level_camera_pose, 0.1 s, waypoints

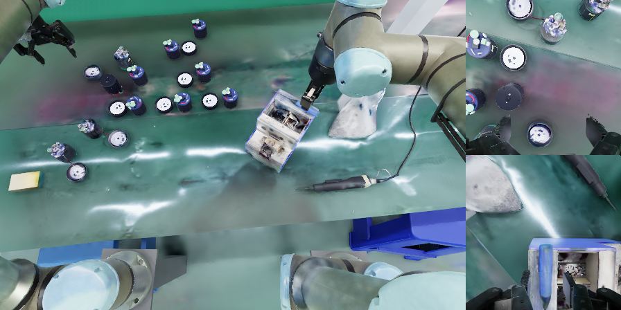R 211 569 388, -1 100 0, -57 -1 -82, 41. L -532 564 542, 0 100 0, -94 0 -33, 87. Camera 764, -1 93 37, 100 1 0
R553642347499600500443499418041 L367641385500600500406500467087

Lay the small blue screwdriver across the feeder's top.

R545625342500600500443500417088 L367641385499600500406500466088
